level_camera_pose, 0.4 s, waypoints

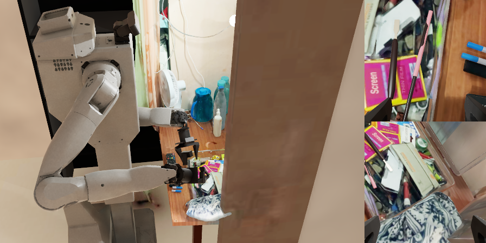R 72 1114 1208, 59 58 56, 81 -43 -41, 88. L 36 1220 1452, 20 76 -62, -96 4 -27, 70. Camera 1330, 0 56 83, 100 0 0
R518779552559558556581457459088 L509805613520576438404504473070

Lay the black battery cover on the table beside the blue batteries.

R518779552559558557581458459089 L515798618523572434405503469070
